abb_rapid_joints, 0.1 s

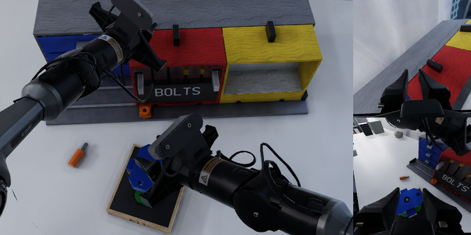R joints 57 86 -48 27 -2 -19, 246 60 174, 51 69 -51, 77 -63 -8, 48. L joints -21 104 -72 55 -10 -32, 500 80 207, 82 -42 -38, -55 -76 -35, 21. Camera -9 17 755, 48 0 -88, 1 -100 0
T_ROB_R: MoveAbsJ [57.2,86.3,-48.0,26.8,-2.5,-18.9], vmax, fine, tool0;
T_ROB_R: g_MoveTo 47.7;
T_ROB_L: MoveAbsJ [-21.0,103.7,-71.7,54.7,-9.8,-31.8], vmax, fine, tool0;
T_ROB_L: g_MoveTo 20.9;

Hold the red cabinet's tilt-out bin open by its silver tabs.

T_ROB_R: MoveAbsJ [54.5,88.2,-53.2,15.5,5.6,-7.4], vmax, fine, tool0;
T_ROB_R: g_MoveTo 40.1;
T_ROB_L: MoveAbsJ [-15.4,101.9,-66.7,67.8,-24.4,-34.5], vmax, fine, tool0;
T_ROB_L: g_MoveTo 26.1;
